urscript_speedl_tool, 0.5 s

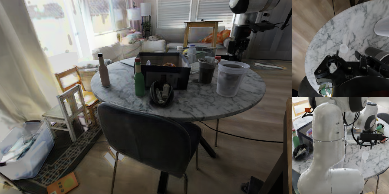R 485 223 799, 1 100 0, -87 1 -50, 68. Camera 332, -2 49 87, 100 4 0

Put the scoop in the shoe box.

speedl(in_tool([-0.001, -0.002, 0.031, 0.00, 0.00, 0.00]), a=5)
rq_move(59)
